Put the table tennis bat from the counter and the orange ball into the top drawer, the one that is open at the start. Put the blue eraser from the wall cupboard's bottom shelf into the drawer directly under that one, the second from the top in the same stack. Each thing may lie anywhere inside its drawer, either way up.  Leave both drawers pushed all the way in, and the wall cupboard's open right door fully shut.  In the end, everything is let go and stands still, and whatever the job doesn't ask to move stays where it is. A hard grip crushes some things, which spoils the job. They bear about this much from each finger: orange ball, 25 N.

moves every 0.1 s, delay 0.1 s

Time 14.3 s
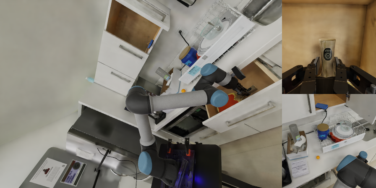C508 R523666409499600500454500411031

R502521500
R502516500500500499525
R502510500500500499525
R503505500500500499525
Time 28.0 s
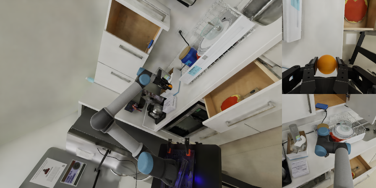C508 R469587484500600500454500411038

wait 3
R513505495
R549520476
R597543443
R592541446
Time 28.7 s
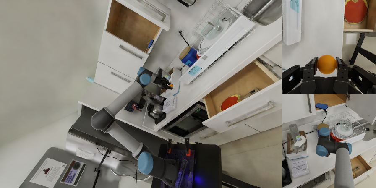C508 R473589481500600500454500411038

R627563409
R599551425
R573540442
R594559407
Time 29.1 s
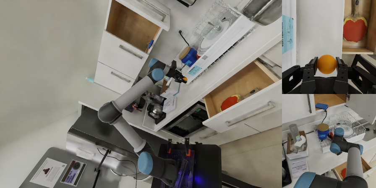C508 R499601464500600500454500411038

R573548424
R598573377
R576560399
R556546422
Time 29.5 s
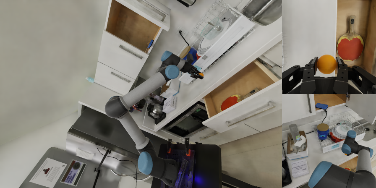C508 R519613444500600500454500411038

R561559396
R544546420
R549559396
R541554405
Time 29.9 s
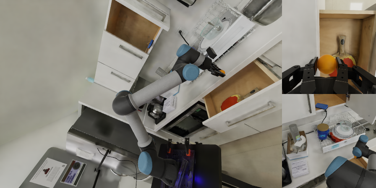C508 R533625421500600500454500411038

R530542426
R519529451
R510517473
R505510487
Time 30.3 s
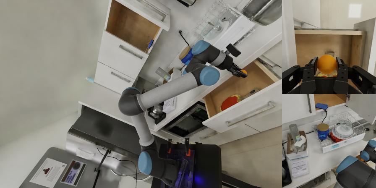C508 R541635402500600500454500411038

R502505495
hold
R499499504
R499498505
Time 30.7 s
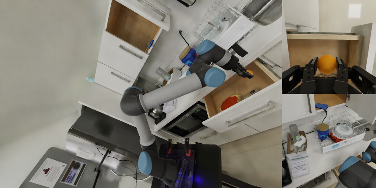C508 R542638399500600500454500411038

R498497505
R498498505
R499498504
R499498503
R499497501
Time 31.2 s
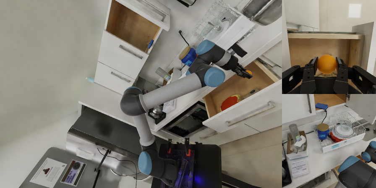C508 R542638400500600500454500411038

R500498500
hold
hold
hold
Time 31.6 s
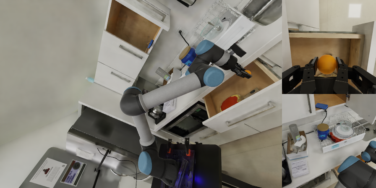C508 R542637400500600500454500411038

hold
R500506499
R500512499
R500518499
R500523499
R499527499
R499527499
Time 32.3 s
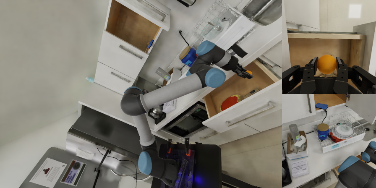C508 R542640400501600500455501411038

R499528499
R499529499
R499530499
R498530499
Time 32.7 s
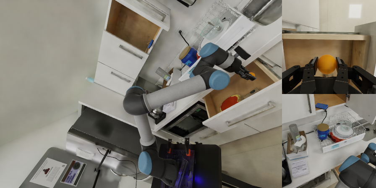C508 R542645400501600500455501411038

R498531499500501501500
R498529499
R498529499
R498529499
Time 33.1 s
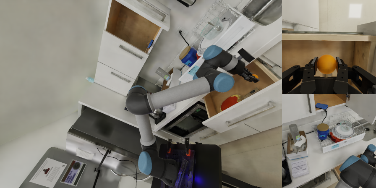C508 R542651400501600500454501411038

R499529499
R499529499
R499527499
R499525499
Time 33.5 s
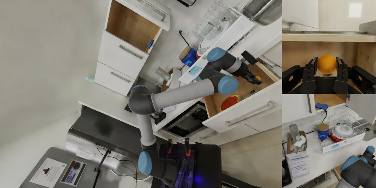C508 R541657400500600500454500411038

R500522499
R500521498
R500519498
R500518498
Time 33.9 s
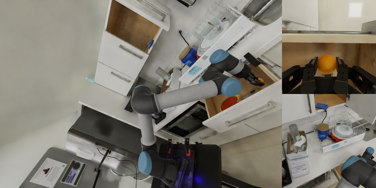C508 R541661400500600500454500411038

R500517498
R500516498
R500515498
R500514498
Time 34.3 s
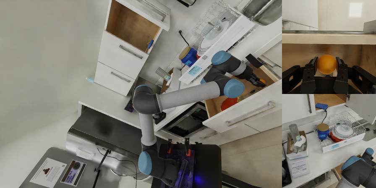C508 R541664400500600500454500411038

R501513498
R501512498
R501511498
R500511498
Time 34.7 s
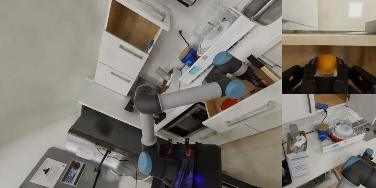C508 R541666400500600500454500411038

R500510498
R500509498
R500509498
R500509498
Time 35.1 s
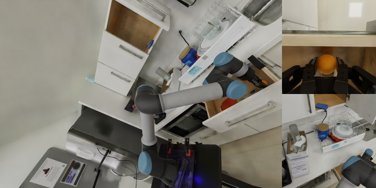C508 R541668400500600500454500411038

R500509498
R500509498
R500509498
R500509498
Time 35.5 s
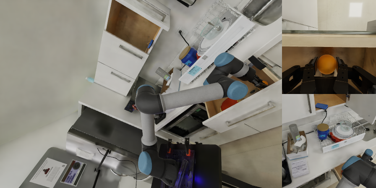C508 R541669400500600500454500411038

R500509498
R500508498
R500508498
R500507498499500501514
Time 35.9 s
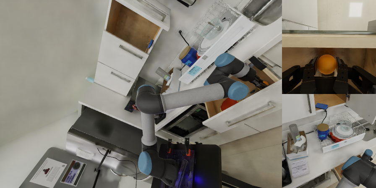C508 R541670400500600500454500411038

R500506498499500501514
R500506498499500501514
R500505499500500501514
R500505499
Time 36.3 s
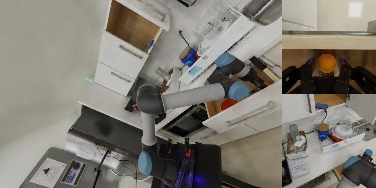C508 R541671400500600500454500411050

R500504500
R500502500
hold
hold
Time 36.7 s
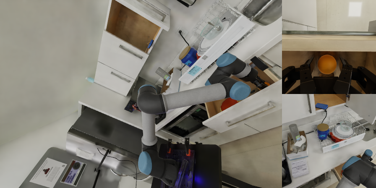C508 R541672400499600500454499411052

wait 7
R500475500
R500451500
R500428500
R499413500
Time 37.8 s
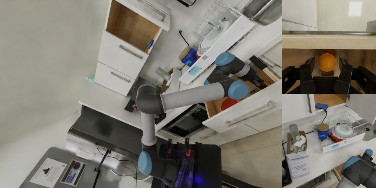C508 R541667400499600500454500411052

R499429500500500499460
R496427497501500499460
R494425494502500498460
R487426485509500495490
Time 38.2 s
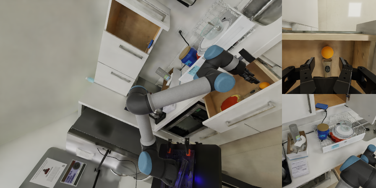C508 R541649400499600500454500411045

R480428478516500491461
R473433470523500488475
R468436465527500486488
R466443462529500484488
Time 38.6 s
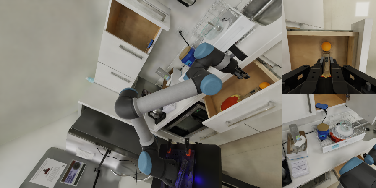C508 R537632395505599512454513412007

R465448460530500484500
R470463465526500486500
R475477470522500488500
R480489475517501490500
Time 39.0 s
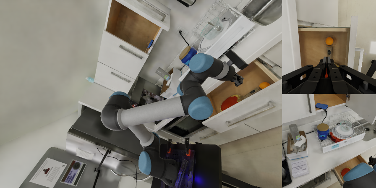C508 R529620386517592535457539418001

R483497479515501491499
R486501482513500492499
R487505484511500493499
R488508485510500494499
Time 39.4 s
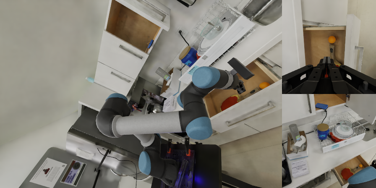C508 R524619381524585547460553425001

R489511485510500494499
R489514486510500495499
R489516486510500495499
R491514489508500496499
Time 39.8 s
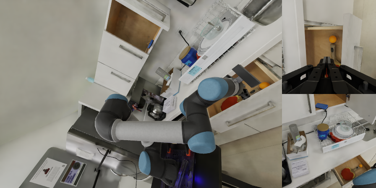C508 R522621377528579554463561429001

R492515489508500496499
R492516489508500496499
R491518489509500496499
R490519488509500495499
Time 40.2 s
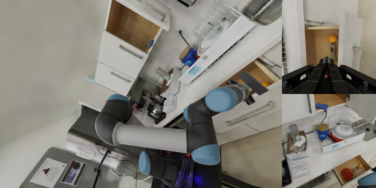C508 R519624374531574559466567434001

R490520488510500495499
R492517490508500496499
R493518491508500496499
R493519492508500497499
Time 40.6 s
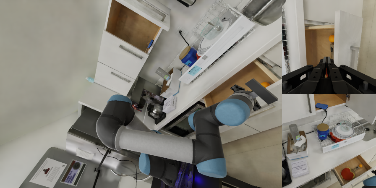C508 R517628371534569564469573439001

R493521493508500497499
R493523493508500496499
R493524493508500496499
R494520495507500497499
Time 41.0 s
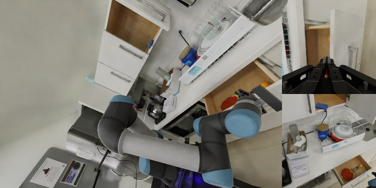C508 R516632369536563569471577444001

R495521496506500497499
R497522498506500498499
R497524499505500498499
R498525499505500498499
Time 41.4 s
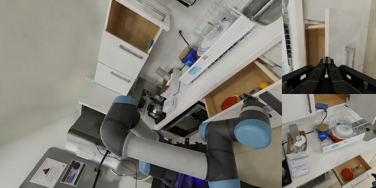C508 R515637368538559572474581448001

R498526499505500498499
R499521499504500498499
R500521499504500498499
R501522499504500498499
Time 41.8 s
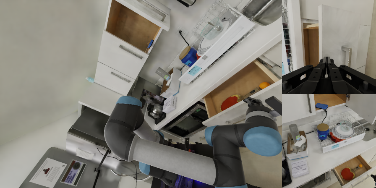C508 R514642368539555574475584451001

R501523500504500498499
R501525500504500498499
R501526501504500498499
R501522501503500499499
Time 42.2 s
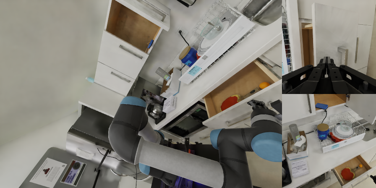C508 R514647368539552576476586454001

R503520504503500499499
R505519507503500498499
R507519510503500498499
R507517511503500498499
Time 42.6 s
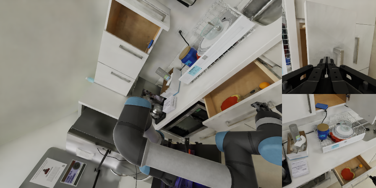C508 R515652368540549577477587456001

R507513514
R508509515
R507505516
R507503515
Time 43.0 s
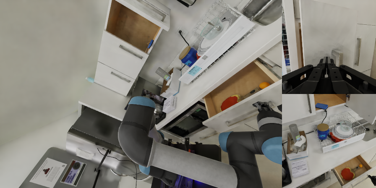C508 R516655371541547578478588458001

R508502517
R509502519
R510502522
R511502523
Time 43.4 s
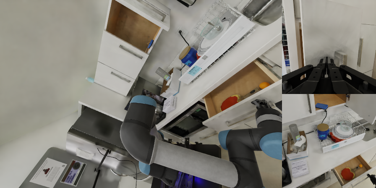C508 R518655374541547578479588458001

R512502524
R511502524
R512502524
R512502524
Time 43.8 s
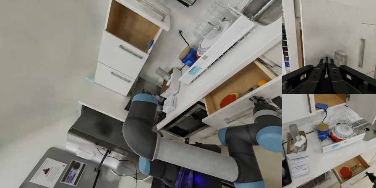C508 R521655379541547578479588458001

R512502525
R512502525
R512502525
R512502525
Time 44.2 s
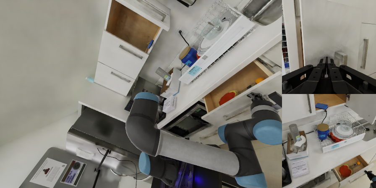C508 R523655384541547578478588458001

R511502525
R511502525
R509502520
R509502521
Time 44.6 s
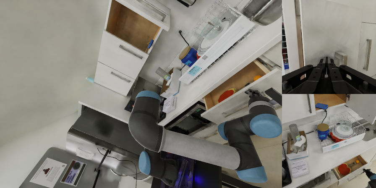C508 R526655390541547578479588458001

R509502521
R510502523
R511502524
R511502525
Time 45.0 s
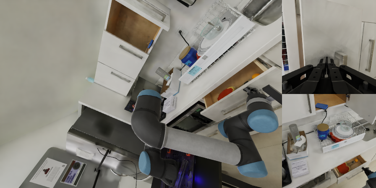C508 R528655394541547578479588458001

R511502525
R511502525
R511502526
R509502521
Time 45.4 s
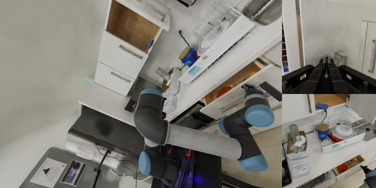C508 R531655399541547578479588458001

R509502521
R509502521
R510502522
R511502524
